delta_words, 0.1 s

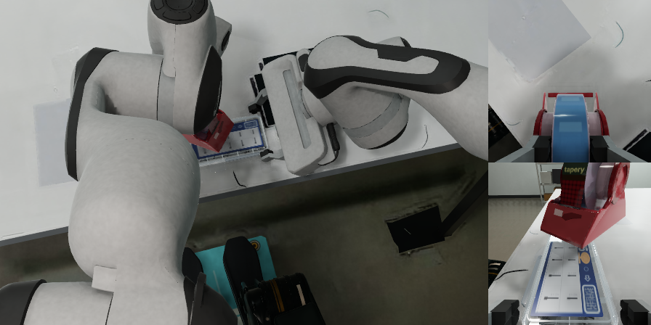R 29 1135 503, -80 57 -18, -22 1 98, 77. L -85 1030 504, -3 100 1, 43 0 90, 28. Camera 1157, 0 93 37, 100 0 0

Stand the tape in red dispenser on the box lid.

R right 0 tipaway 0 open 1 L right 17 up 1 near 10 tipnear 1 ccw 17 tipright 1 close 6
